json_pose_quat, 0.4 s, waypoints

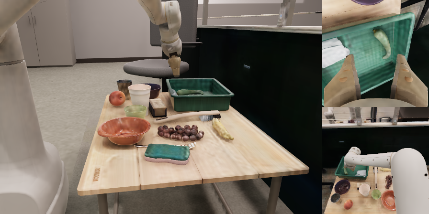R 662 194 161, 30 35 -89, 23 87 42, 72. Camera 350 -874 361, 20 92 -33, 98 -22 0
{"arm": {"position": [0.662, 0.194, 0.161], "rotation": [0.126, 0.148, 0.960, 0.201], "gripper": 0.072}}

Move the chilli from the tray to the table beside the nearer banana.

{"arm": {"position": [0.695, 0.232, 0.110], "rotation": [0.137, -0.065, 0.980, 0.131], "gripper": 0.070}}
